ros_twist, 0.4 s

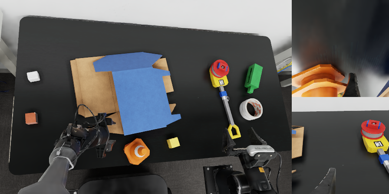R 169 -315 184, 93 -6 -35, -8 -100 -4, 100. L 222 113 66, 13 -57 -81, 97 -7 21, 57. Camera 163 197 850, 22 -27 -94, -12 -96 25

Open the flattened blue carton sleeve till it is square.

right_twist: {linear: {x: 0.000, y: 0.000, z: 0.000}, angular: {x: 0.00, y: 0.00, z: 0.00}}
right_gripper: {position: 0.100}
left_twist: {linear: {x: 0.014, y: -0.050, z: -0.034}, angular: {x: -0.01, y: 0.00, z: 0.00}}
left_gripper: {position: 0.057}
